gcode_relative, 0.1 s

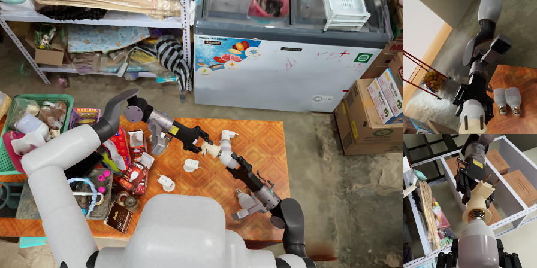R 368 -122 220, 62 72 31, 3 -42 91, 50. L 400 -35 261, -31 -86 -40, -50 50 -70, 33. Camera -26 -31 1240, 43 1 -90, 3 -100 0

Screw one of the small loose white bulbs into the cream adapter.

T1 G91 G1 X1.0 Y2.9 Z1.1 A0.3 B0.4 C0.5 S44.7
T2 G91 G1 X0.4 Y0.5 Z-0.6 A0.0 B0.1 C0.1 S0.0
